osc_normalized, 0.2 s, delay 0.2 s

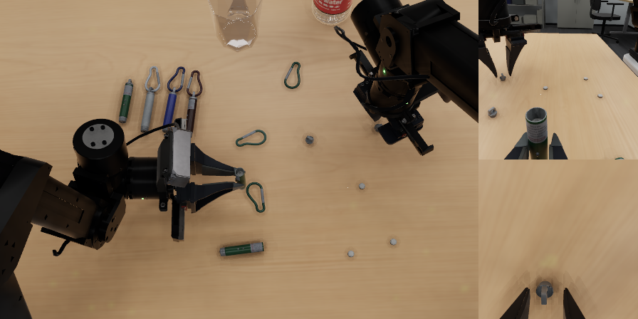R 359 -171 21, 0 0 -100, -89 -45 1, 20. L 264 41 74, 0 -100 -9, -100 0 0, 12. Camera 0 2 864, 35 4 -94, -2 -100 -5

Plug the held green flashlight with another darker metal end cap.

[0.000, 0.000, 0.000, 0.000, 0.000, 0.000, 1.00, 0.000, 0.000, 0.000, 0.000, 0.000, 0.000, 1.00]
